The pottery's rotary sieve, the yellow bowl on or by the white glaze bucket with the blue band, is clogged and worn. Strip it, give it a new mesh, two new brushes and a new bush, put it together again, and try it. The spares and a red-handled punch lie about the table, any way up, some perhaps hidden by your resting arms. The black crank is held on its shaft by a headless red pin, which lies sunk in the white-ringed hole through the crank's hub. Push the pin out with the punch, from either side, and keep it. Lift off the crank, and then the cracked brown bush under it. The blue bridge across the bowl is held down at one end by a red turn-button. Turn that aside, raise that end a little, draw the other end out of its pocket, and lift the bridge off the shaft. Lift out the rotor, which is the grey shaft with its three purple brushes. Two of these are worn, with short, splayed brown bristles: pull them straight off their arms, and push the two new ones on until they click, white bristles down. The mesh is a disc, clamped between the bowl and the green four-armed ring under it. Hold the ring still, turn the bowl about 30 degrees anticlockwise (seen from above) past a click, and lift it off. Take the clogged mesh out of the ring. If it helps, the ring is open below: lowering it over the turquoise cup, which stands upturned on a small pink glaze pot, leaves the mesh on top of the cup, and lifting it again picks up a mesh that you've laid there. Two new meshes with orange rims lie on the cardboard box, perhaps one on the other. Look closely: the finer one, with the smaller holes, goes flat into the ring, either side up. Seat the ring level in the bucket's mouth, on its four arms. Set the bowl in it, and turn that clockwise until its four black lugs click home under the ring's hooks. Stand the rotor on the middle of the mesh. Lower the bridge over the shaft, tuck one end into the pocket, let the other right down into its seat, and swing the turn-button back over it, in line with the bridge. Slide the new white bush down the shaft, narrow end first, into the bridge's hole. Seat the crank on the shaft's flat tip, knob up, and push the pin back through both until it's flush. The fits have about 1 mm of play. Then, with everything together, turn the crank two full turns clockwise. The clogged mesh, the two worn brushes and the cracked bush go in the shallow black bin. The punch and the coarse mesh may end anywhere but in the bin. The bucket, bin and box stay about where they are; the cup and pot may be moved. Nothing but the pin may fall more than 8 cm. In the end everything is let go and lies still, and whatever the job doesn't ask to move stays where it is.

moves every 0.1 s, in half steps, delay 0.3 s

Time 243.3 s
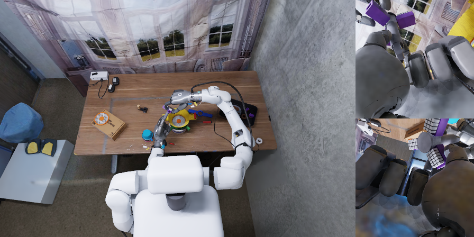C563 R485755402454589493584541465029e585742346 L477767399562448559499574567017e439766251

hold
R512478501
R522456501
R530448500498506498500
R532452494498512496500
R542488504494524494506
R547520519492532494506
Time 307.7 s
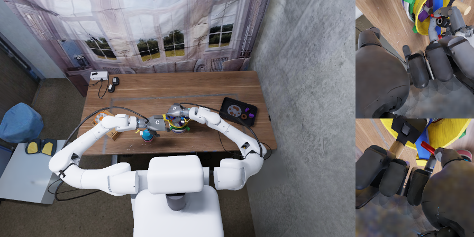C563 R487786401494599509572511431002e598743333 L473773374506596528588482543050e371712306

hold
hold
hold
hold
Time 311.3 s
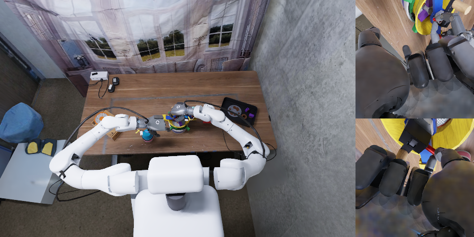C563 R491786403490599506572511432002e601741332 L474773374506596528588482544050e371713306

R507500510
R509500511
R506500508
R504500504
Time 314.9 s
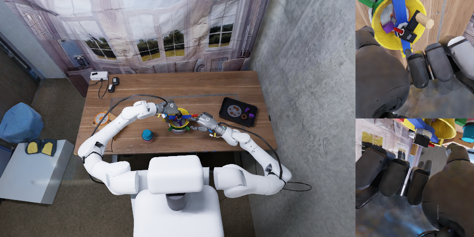C563 R518780391437571530543565437036e617734299 L488772401483595524573496568069e389733330

R500504496 L519514523496492502500
L513510517498494502500
Re494512492 L508514508
Re494512492 L504516502
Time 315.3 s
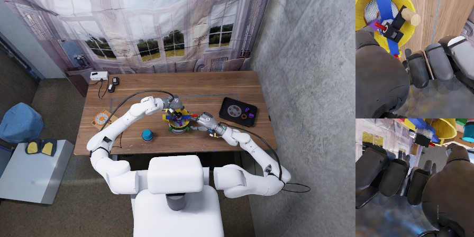C563 R518780391437571530542565437036e616736298 L493773409478595522568499573069e397735337

L500516500
L498518498
L498518498
L498520496
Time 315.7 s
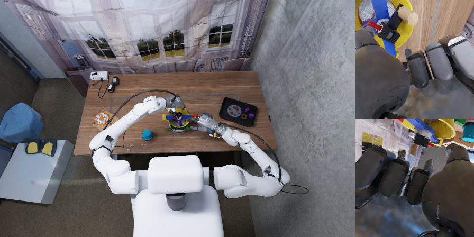C563 R518780391437571530542565437036e616737297 L495776411476595522567499574069e399736338

L498514498
L498508496
hold
hold
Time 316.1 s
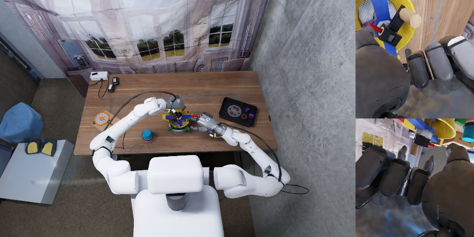C563 R518780391437571530542565437036e616737297 L495778411476595522567499574069e399737338

hold
L496512496
L496522494498498498500
L496528494
L494528496
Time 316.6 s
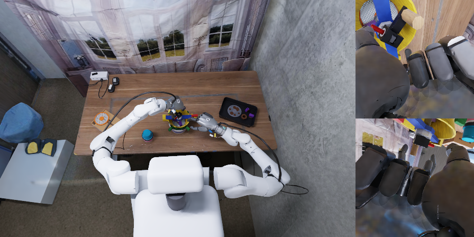C563 R518780391437571530542565437036e616737297 L495779411476595522567500574069e399738337

L496518498
L498516498
L502516502
L504512504
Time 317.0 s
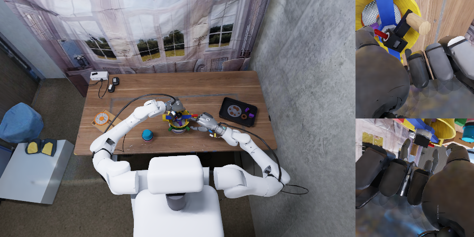C563 R518780391437571530542565437036e616737297 L494784410477595521566499575069e399739335

L508506504
L510500507
L510498509
L508498508
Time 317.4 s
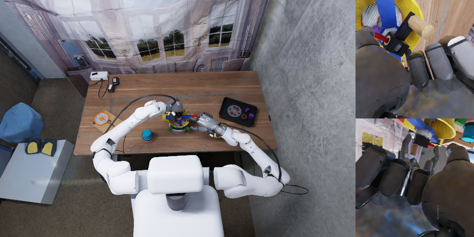C563 R518780391437571530542565437036e616737297 L495786411477595521566500575069e400740335

L508500508
L506500506
L502498504
L500498502
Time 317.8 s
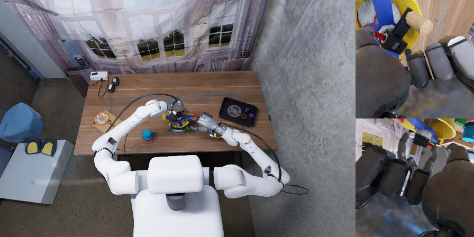C563 R518780391437571530542565437036e616737297 L496786412477595521566500575069e401740337

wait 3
L504498504
L506500506498498498500
L508498508
L507498510
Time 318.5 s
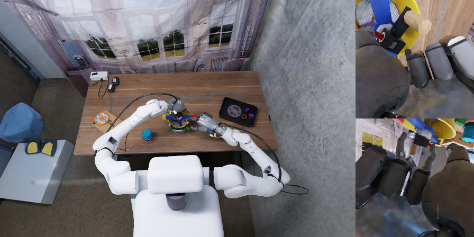C563 R518780391437571530542565437036e616737297 L497786413477595521566500575069e402740337

L502498502500500500488
L498500492500500500488
L497500488500500500485
L495502486498500500491
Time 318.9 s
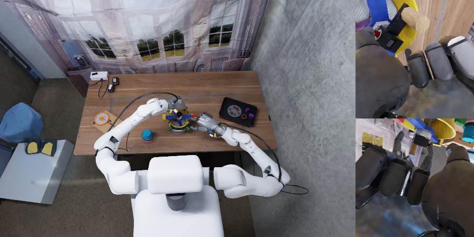C563 R518780391437571530542565437036e616737297 L498786414478595520566500575067e403740338

L495502488498500500483
L496502492500500500487
L498502496500498500481
L498502498500498500487
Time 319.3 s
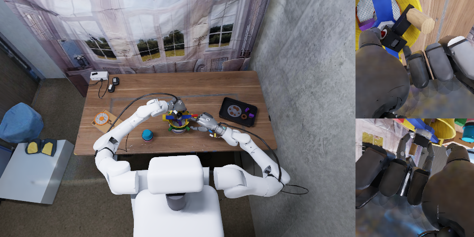C563 R518780391437571530542565437036e616737297 L498786412478595520566500575046e402740337

L498500500500500500490
L498500500500500500491
L498500500500500500491
hold
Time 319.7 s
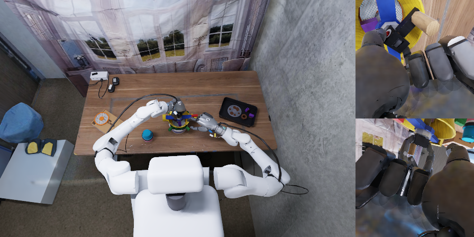C563 R518780391437571530542565437036e616737297 L498786411478596519566500575034e402741336

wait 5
L500500500500500500514
L500500500500500500514
L500500500500500500507
hold
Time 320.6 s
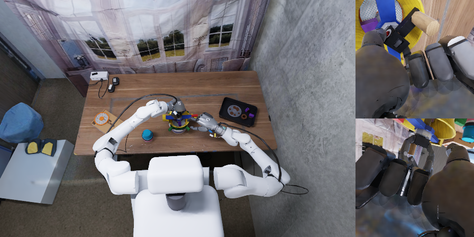C563 R518780391437571530542565437036e616737297 L497786411478596519566500575034e402741336

hold
hold
hold
L500498502502506500500
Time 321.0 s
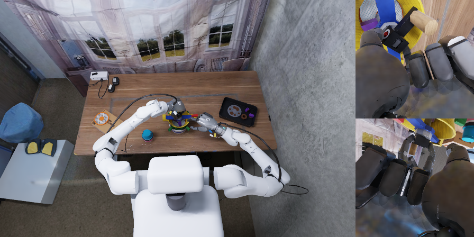C563 R518780391437571530542565437036e616737297 L497786411478596519566500575041e402741337

L498498502502512502500
L494498506502514502500
L494498508502516502500
L496500506502510502500
L496500506
L498502500500500500460
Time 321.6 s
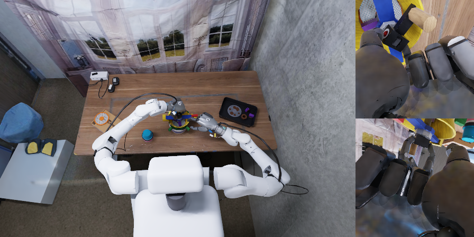C563 R518780391437571530542565437036e616737297 L497786411479595522572499569041e401739338

L498502500500500500460
L500502500500500500468
L500502500500500500468
L500502500500500500468
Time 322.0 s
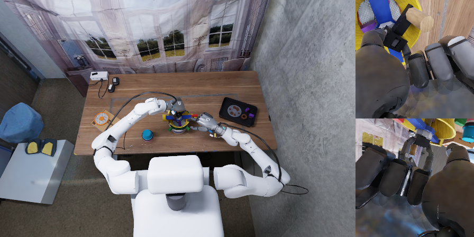C563 R518780391437571530542565437036e616737297 L497786412479595524574499567036e401738338

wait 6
L500502500500500502522
L500502500500500502522
L500500500500500500518
L502496500
L502496500
hold
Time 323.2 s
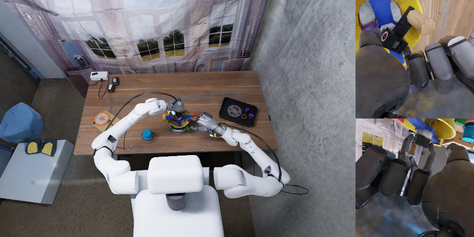C563 R518780391437571530542565437036e616737297 L497786411479595523574500567049e401738338

hold
L500484500
L500470500
L500462504
L500460506
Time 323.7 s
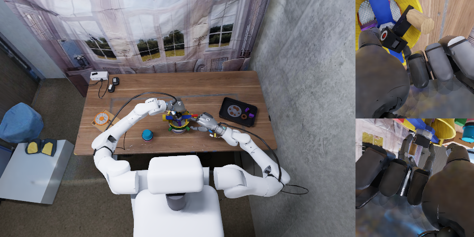C563 R518780391437571530542565437036e616737297 L497786411479595523574500567050e401738339

L500474504
L500488504
hold
hold
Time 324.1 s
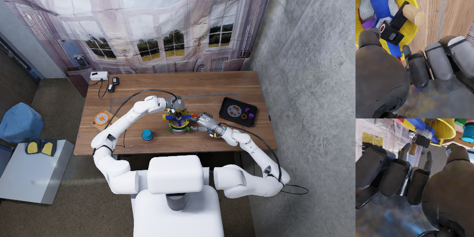C563 R518780391437571530542565437036e616737297 L497780411479595523574500567050e401736340

hold
R522492497500500500529 L486472499496498500523
R547484493500500500529 L474444496490498497523
R563480492500502498516 L466424504492498496512
R543488492 L473448510
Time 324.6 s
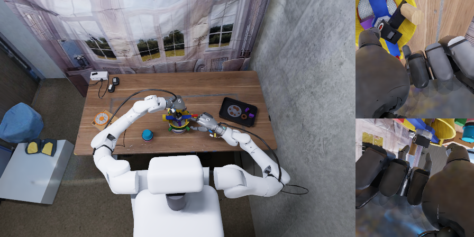C563 R518779391437571530542565437043e616736297 L497779411480595522574500567056e400735340

R545488491500500498528e503492476 L458470506492496494500
R559480487500498500528e502496470 L440480490483496487500
R566478494500502500514 L430482498483494487500
R568476494 L434512500485494485500
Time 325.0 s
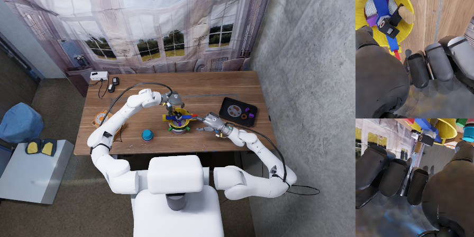C563 R527776389437572530543564437072e619729295 L492768410483597516574502568072e397731340

R569476488 L440540498487494483500
R565478492e499500478 L442554495487494485500
R536490498e495516482 L462560496490496491500
R514496503 L480562497494498496500
